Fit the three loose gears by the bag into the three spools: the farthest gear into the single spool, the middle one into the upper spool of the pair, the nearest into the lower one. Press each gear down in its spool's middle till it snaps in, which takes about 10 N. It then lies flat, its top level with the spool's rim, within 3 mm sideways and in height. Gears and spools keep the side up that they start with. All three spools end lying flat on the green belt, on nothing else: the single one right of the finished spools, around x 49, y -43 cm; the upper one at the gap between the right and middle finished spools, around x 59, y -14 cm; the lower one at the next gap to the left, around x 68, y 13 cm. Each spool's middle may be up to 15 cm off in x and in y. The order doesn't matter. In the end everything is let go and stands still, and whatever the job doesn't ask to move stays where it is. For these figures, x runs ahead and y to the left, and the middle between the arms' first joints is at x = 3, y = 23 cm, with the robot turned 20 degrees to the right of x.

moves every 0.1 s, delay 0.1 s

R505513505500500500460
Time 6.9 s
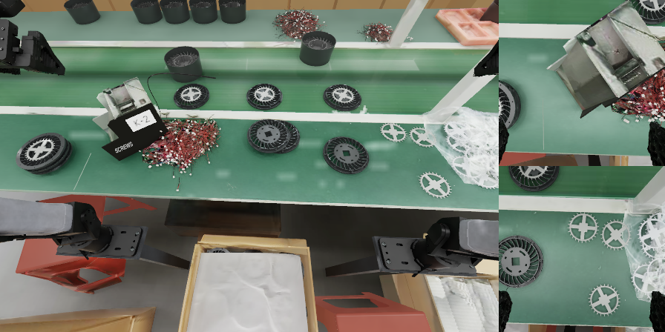C560 R610565334501588548600500499094 L389564344496589546600505498094

R510526510500501500460
R514536515500501500466
R517533518503501499487
R518528521505500498493
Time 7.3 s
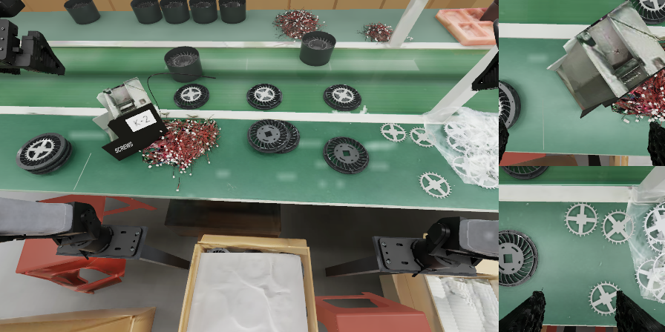C560 R613578336501591542600501497043 L389564344496589546600505498094

R517528523506499498500
R517529524505499499500
R517532525505499499500
R517533526504499500500
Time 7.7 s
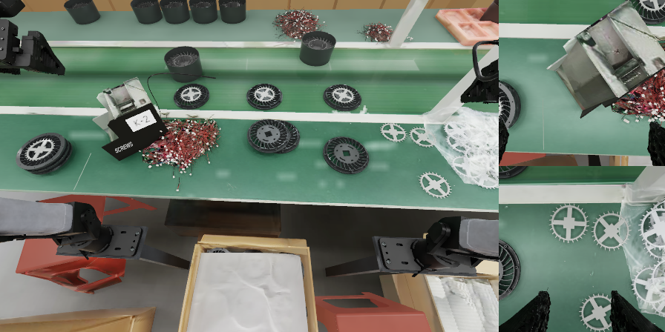C560 R619589340503590542600500495043 L389564344496589546600505498094

R516534525504499500500
R517533526504499499500
R517534525504499499500
R517535525504499499500
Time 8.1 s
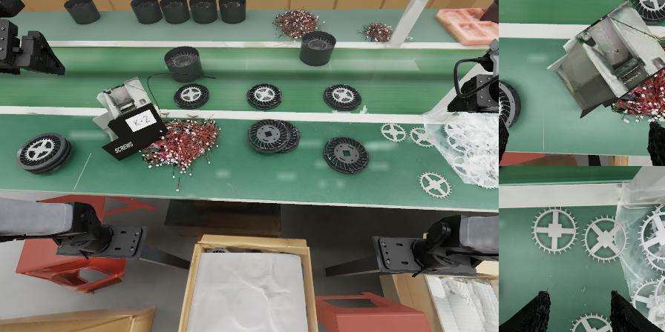C560 R623602346503591541600499493043 L389564344496589546600505498094

R517536524504500500500
R517536523504500500500
R516536523504499500500
R511523518504499500500
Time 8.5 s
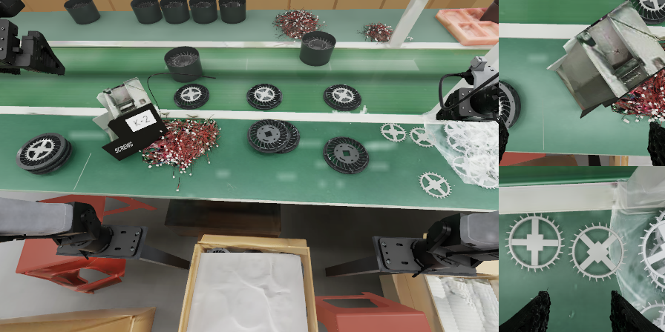C560 R628615351504591540600499491043 L389564344496589546600505498094

R509521516504498500500
R508520514504498500500
R508524512503498500500
R505519508
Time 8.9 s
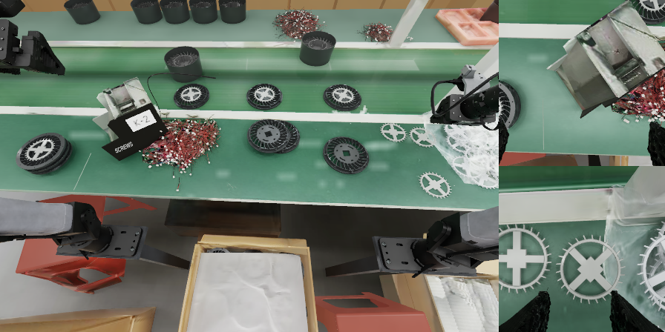C560 R631622354505591541600499491043 L389564344496589546600505498094

R503515507503499501500
R503512507503499500500
R502514505
R501515504
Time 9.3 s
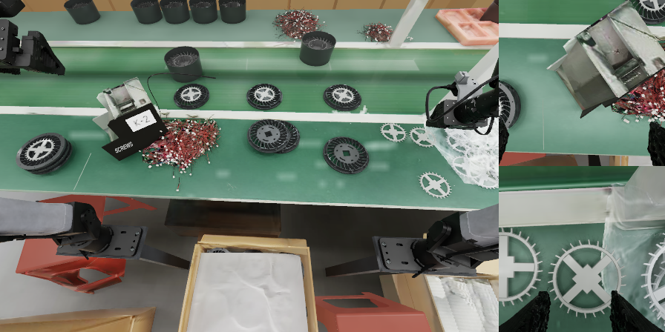C560 R632625355506590542600498491043 L389564344496589546600505498094

R501514503
R501512503
R501512503
R501512503
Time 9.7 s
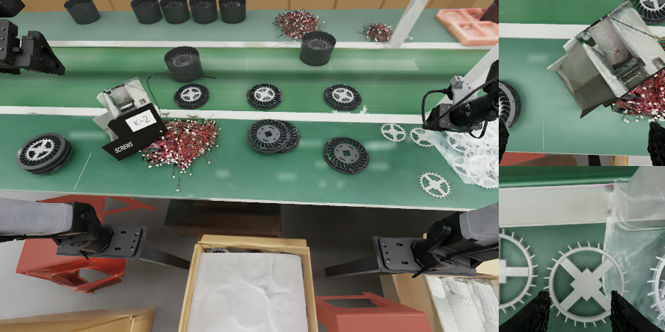C560 R632629356506590543600498491043 L389564344496589546600505498094

R501510502
R500507501
R500505501
R500505501
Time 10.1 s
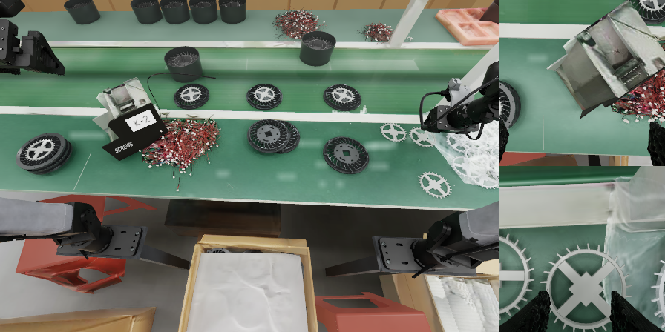C560 R632630356506590543600498491043 L389564344496589546600505498094

R500505500
R500505500
R499504499
R499503500
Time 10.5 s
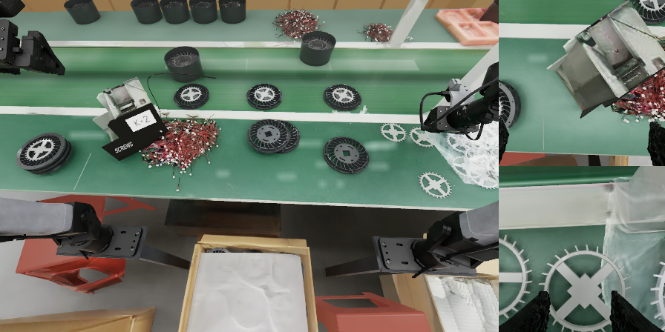C560 R633631356505590543600498491043 L389564344496589546600505498094

hold
hold
hold
hold
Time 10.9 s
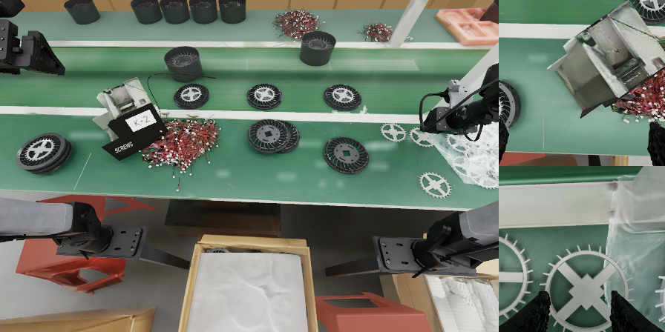C560 R632632356504590543600499492043 L389564344496589546600505498094

hold
R502505499
R503509499
R503512498
R503511499
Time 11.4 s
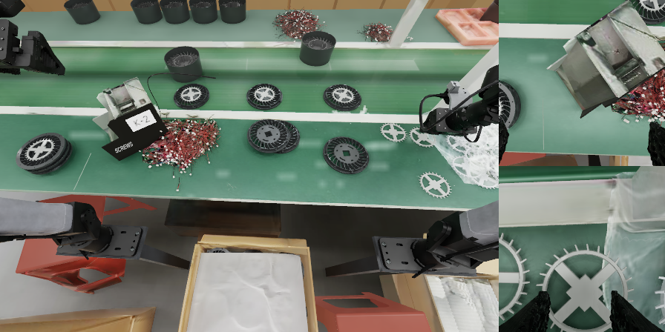C560 R633634356504590543600499492043 L389564344496589546600505498094

R503508501
R502507502
R501508502
R500508501
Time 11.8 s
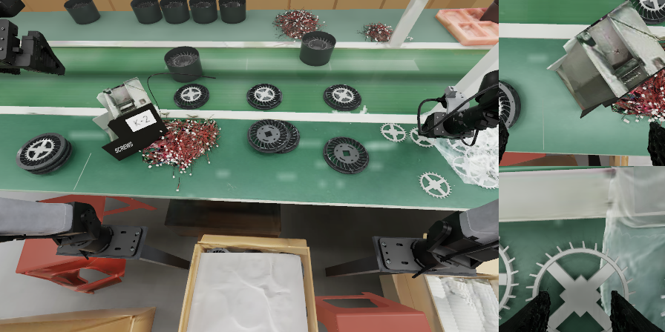C560 R634637355504590543600499492043 L389564344496589546600505498094

R500505501
R500502501
hold
hold
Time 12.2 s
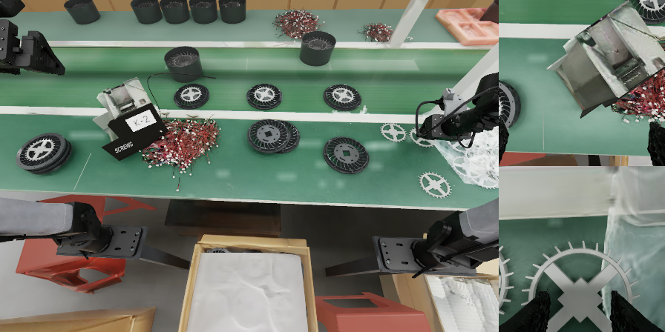C560 R634638356504590543600499492043 L389564344496589546600505498094

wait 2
R500503500
R500505500
R500507500
R500507500
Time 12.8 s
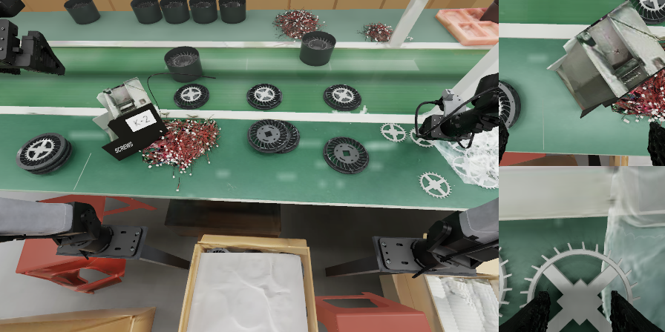C560 R634639356504590543600499492043 L389564344496589546600505498094

R500506500
R500506500
R500505499499500501460
R500505498499500501460
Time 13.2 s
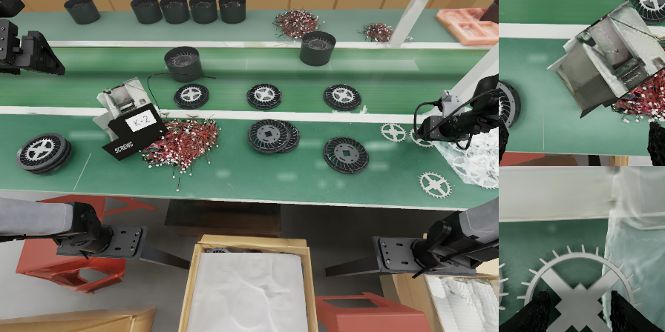C560 R634640357504589545600499492031 L389564344496589546600505498094

R500505497498500501470
R500505497498500500470
R500505496498500500470
R500492497
R500479496
R500466496
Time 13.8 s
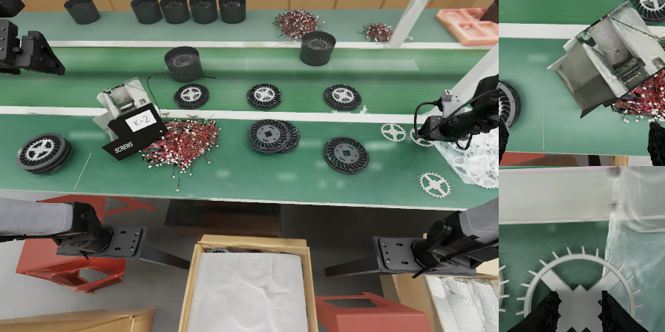C560 R634640356504589545600500493031 L389564344496589546600505498094

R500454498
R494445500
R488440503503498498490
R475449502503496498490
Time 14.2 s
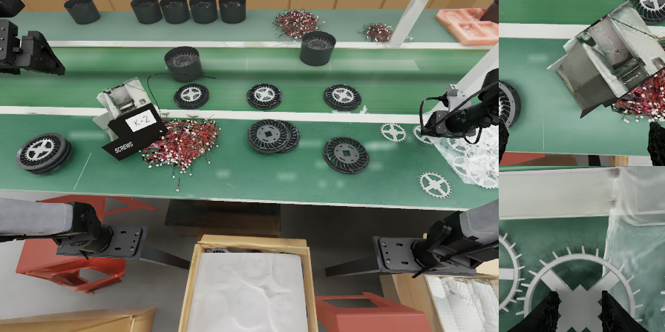C560 R633631355502591542600501493031 L389564344496589546600505498094

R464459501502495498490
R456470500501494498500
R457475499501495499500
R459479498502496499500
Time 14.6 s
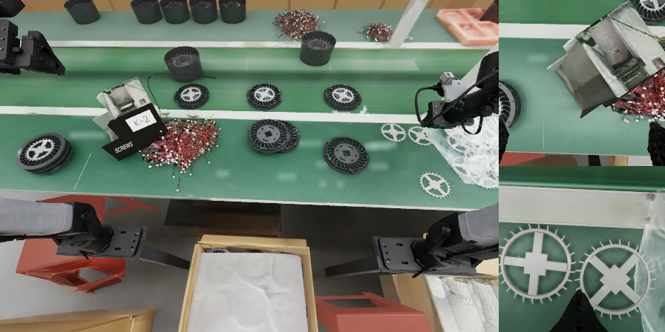C560 R620625357498591542600500504000 L389564344496589546600505498094

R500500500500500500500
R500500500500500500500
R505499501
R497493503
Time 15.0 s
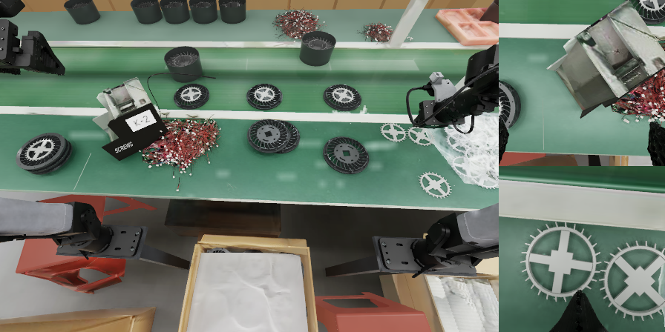C560 R618626356497591540600501504000 L389564344496589546600505498094

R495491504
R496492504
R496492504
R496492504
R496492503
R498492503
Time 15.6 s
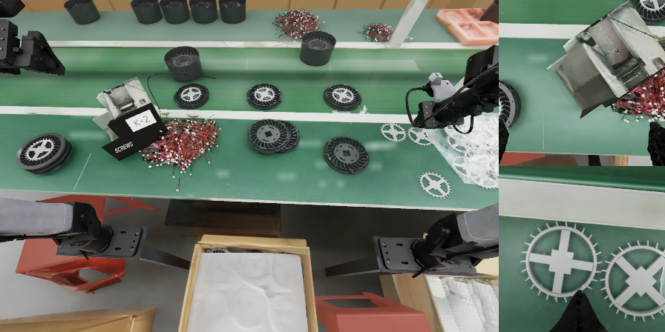C560 R617626356497591540600501506000 L389564344496589546600505498094

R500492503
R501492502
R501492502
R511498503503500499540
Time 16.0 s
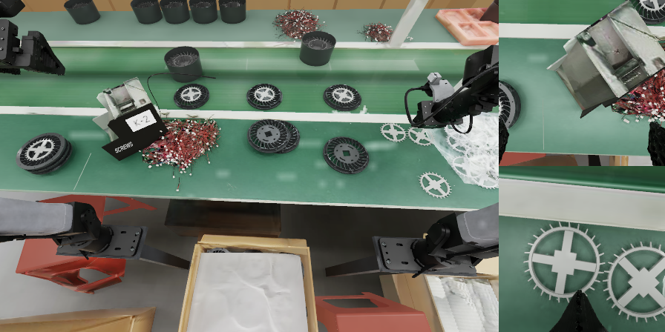C560 R617626356497591541600501506000 L389564344496589546600505498094

R522504504503500499540
R529510505503499499529
R530514504
R524518505
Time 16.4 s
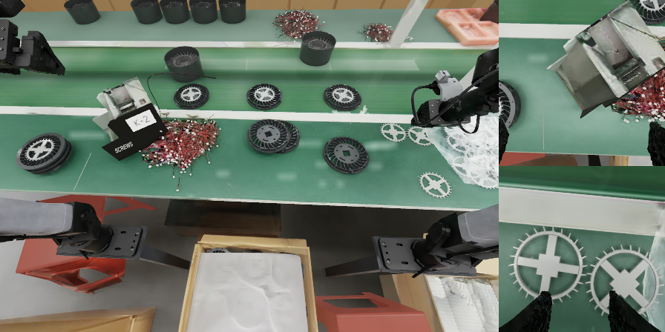C560 R623625357499590544600499505042 L389564344496589546600505498094

R513517504
R511514505500497501500
R512511505
R513512505501499501500
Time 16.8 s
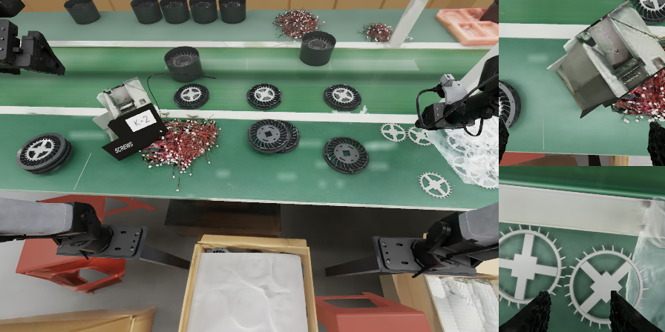C560 R627628357498590544600499507042 L389564344496589546600505498094

R513513504
R512512505
R512512504
R512513504500499501500
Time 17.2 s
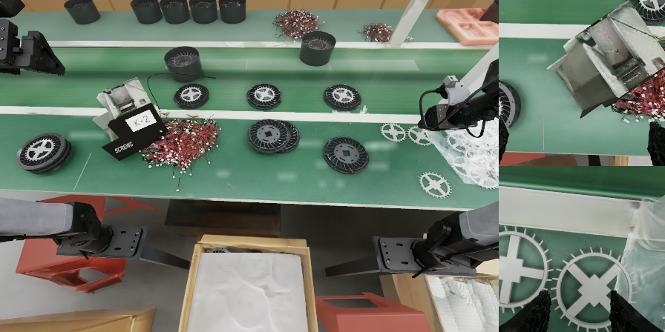C560 R630629357499589545600498506042 L389564344496589546600505498094

R509510504
R507508505
R505507504
R505508504
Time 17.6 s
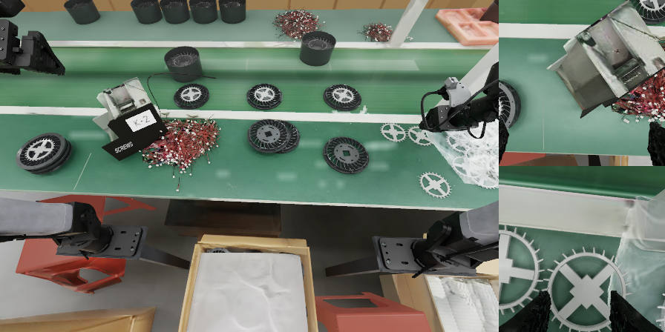C560 R631630358499589546600498507042 L389564344496589546600505498094

R505508503
R505508503
R504507502
R502503502
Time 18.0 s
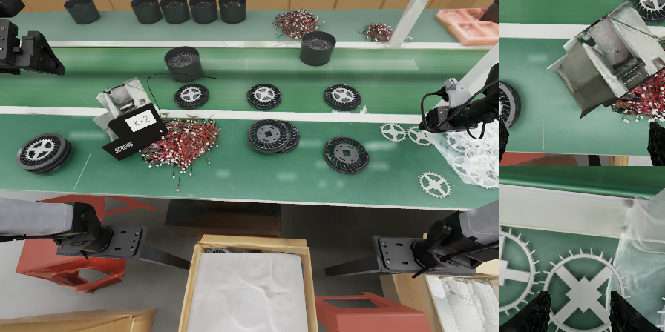C560 R632632358498589545600499507042 L389564344496589546600505498094

hold
hold
hold
hold
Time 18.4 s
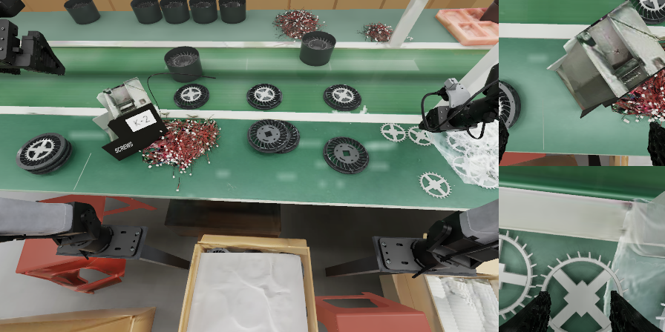C560 R632631359497589546600499507042 L389564344496589546600505498094

hold
R500506497
R501510496498500500500
R501513495
R500515493497500501500
R499514492
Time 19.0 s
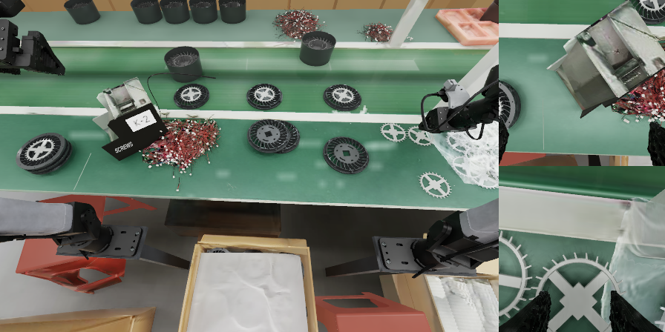C560 R633633359498589545600499507042 L389564344496589546600505498094

R498514492
R496516492
R495518491497500501500
R494516490497500501500
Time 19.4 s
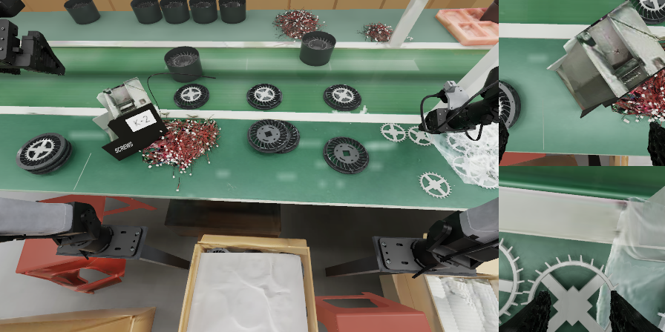C560 R634635359498589546600498507042 L389564344496589546600505498094

R495513491497500501500
R495510491
R495509491497500501500
R495510491497500501500
